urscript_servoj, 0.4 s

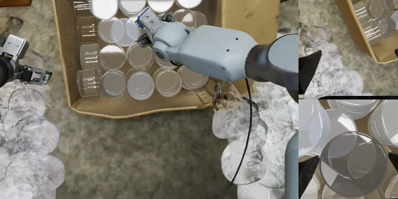R joints 17 78 -93 61 96 -21 22, 706 -15 229, 63 14 -76, 58 -75 33, 98. L joints 94 22 -43 -119 -112 32 -19, 470 297 421, 47 -13 -87, -35 -93 -5, 101. Camera 103 4 1195, 33 0 -94, -1 -100 0
servoj([0.3019, 1.3690, -1.6161, 1.0725, 1.6710, -0.3616, 0.3899]) # right
rq_move(9) # right
servoj([1.6332, 0.3814, -0.7455, -2.0857, -1.9533, 0.5629, -0.3302]) # left
rq_move(1) # left

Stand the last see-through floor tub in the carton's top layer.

servoj([0.3236, 1.3151, -1.5653, 1.1757, 1.6605, -0.4033, 0.4414]) # right
rq_move(0) # right
rq_move(0) # left
